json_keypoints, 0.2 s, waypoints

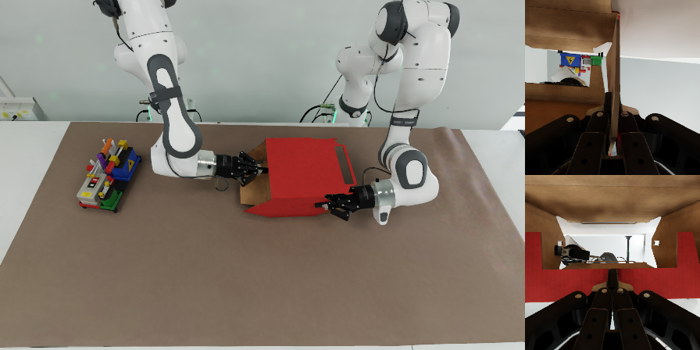R 449 1 101, -9 96 -25, -100 -9 0, 0. L 562 166 78, 5 -98 -20, 99 7 -8, 4. Camera 1059 -56 891, -60 5 -80, 3 100 4
{"right": {"points": [459.8, -114.6, 131.6, 459.4, 1.9, 101.2, 439.3, 0.1, 101.3]}, "left": {"points": [555.4, 283.2, 102.1, 573.4, 166.6, 77.1, 549.6, 165.0, 79.0]}}

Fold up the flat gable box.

{"right": {"points": [457.0, -114.2, 132.9, 456.4, 2.3, 102.3, 436.5, 0.4, 102.4]}, "left": {"points": [551.6, 281.1, 100.0, 569.3, 164.8, 74.6, 549.4, 163.2, 75.7]}}
